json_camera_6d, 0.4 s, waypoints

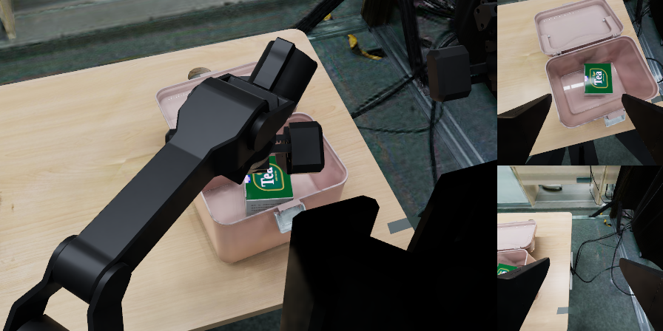R 294 -137 756, -20 -19 96, 97 -20 17, 86. L -7 -9 749, -3 10 99, 100 -6 4, 86. Camera 795, 0 -61 -79
{"right": {"position": [0.294, -0.137, 0.756], "rotation": [-0.163, -0.960, -0.226, 0.965, -0.202, 0.165], "gripper": 0.086}, "left": {"position": [-0.007, -0.009, 0.749], "rotation": [-0.060, -0.993, 0.101, 0.998, -0.057, 0.036], "gripper": 0.086}}

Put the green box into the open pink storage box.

{"done": true}
